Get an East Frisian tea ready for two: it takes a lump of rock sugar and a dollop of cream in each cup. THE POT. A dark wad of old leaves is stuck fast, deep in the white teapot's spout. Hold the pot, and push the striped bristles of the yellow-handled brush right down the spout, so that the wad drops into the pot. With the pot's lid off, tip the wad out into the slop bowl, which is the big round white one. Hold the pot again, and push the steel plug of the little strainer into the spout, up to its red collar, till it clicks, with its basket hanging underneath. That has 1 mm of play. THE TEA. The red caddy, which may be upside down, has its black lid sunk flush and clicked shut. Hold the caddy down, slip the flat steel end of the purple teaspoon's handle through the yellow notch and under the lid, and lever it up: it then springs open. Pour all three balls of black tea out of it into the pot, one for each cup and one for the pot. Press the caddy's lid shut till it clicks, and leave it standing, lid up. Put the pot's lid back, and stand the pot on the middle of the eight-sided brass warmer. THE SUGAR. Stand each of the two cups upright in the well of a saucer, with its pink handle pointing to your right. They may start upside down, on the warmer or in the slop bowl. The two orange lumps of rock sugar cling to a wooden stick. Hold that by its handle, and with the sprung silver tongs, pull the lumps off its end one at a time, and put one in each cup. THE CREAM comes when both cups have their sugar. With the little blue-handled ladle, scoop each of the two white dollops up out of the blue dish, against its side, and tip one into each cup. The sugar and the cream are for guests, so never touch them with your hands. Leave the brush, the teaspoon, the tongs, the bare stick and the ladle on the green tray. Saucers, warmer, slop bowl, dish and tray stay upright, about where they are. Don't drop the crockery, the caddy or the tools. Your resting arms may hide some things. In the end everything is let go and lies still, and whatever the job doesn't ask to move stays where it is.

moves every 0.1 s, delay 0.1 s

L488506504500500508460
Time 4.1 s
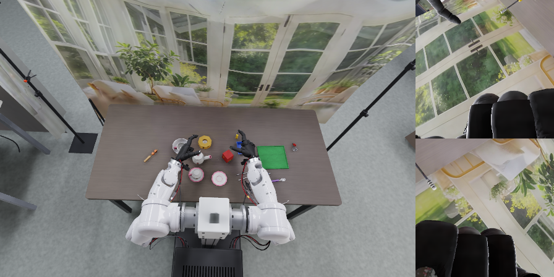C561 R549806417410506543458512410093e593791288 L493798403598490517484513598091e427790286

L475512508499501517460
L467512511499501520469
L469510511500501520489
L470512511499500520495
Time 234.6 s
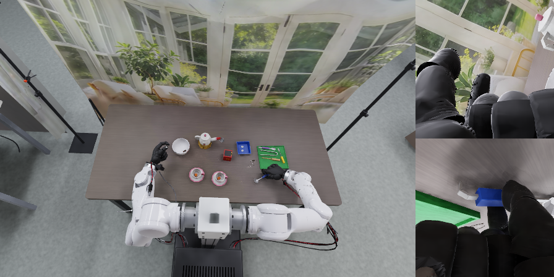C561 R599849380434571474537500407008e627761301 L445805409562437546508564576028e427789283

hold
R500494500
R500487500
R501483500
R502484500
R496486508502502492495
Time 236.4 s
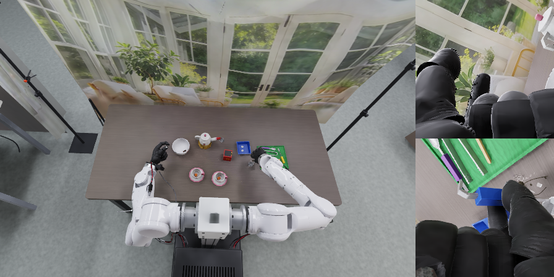C561 R587831403502600499518498402008e628757304 L445805409562437546508564576028e427789283

R481487522506504483495
R481487521506504483495
R482488521506504483495
R483489522505504483495
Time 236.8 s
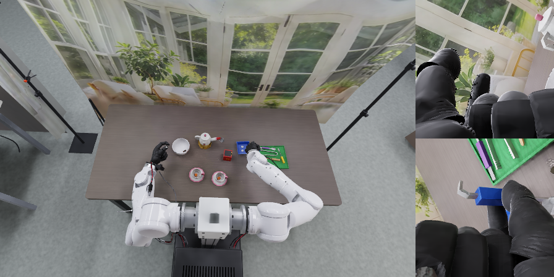C561 R582826412529595506512503401008e619766314 L445805409562437546508564576028e427789283

R484490521505504484495
R489494513503502491495
R491496510502502492495
R495494511503503490495
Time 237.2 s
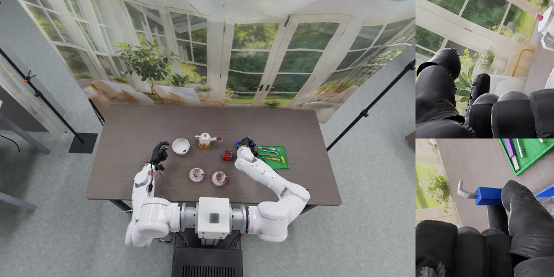C561 R577822419548587510508506401008e609770323 L445805409562437546508564576028e427789283

R490495511503502491495
R494496508502501493495
R497499504500501496495
R498501504501501496495
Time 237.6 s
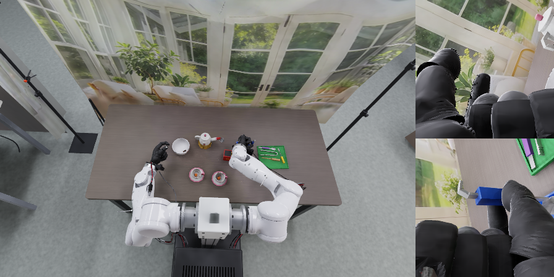C561 R575821422558581511507509401008e602772328 L445805409562437546508564576028e427789283

R498502505501501495495
R496503505501502495495
R497503506502502495495
R496503506502501496495
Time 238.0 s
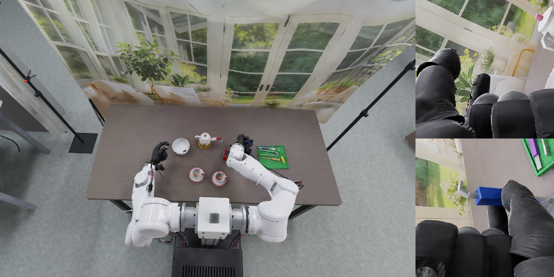C561 R574821425564576512506511401008e599773330 L445805409562437546508564576028e427789283

R498502503
hold
hold
hold
